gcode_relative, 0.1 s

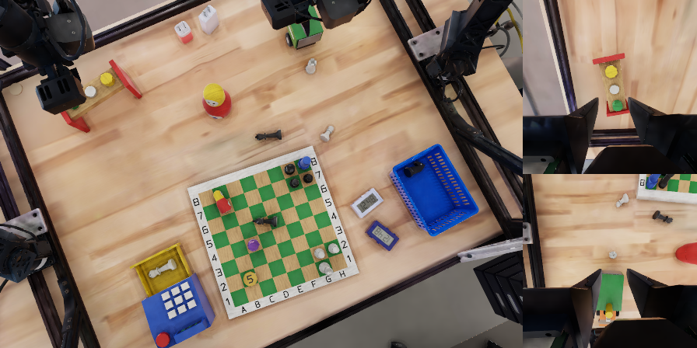R 150 -218 129, -26 1 -97, 4 100 0, 36. L 247 218 139, -1 1 -100, -100 2 1, 43. Camera -115 16 704, 10 -5 -99, -42 -91 0

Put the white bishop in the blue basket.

T1 G91 G1 X0.0 Y0.0 Z0.0 A0.0 B0.0 C0.0 S36.3
T2 G91 G1 X-2.2 Y1.9 Z-10.1 A0.2 B-0.3 C0.0 S43.6
